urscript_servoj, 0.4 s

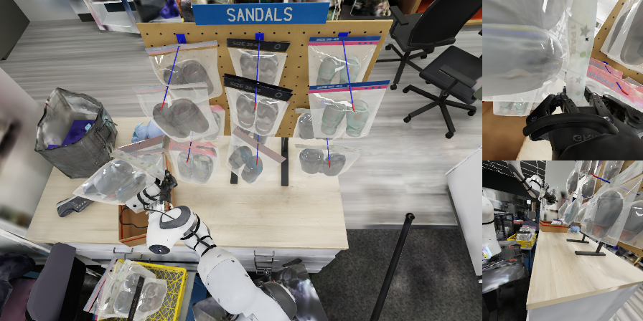R joints 17 -11 3 -124 -96 152 -102, 639 180 419, 95 -15 -29, -2 -91 42, 46. Camera 10 -1 1447, 48 -12 -87, -35 -94 -6
servoj([0.2940, -0.1965, 0.0544, -2.1668, -1.6675, 2.6524, -1.7724])
rq_move(121)

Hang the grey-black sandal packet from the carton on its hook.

servoj([0.2753, -0.3916, -0.0098, -2.2967, -1.6275, 2.7427, -1.4829])
rq_move(237)
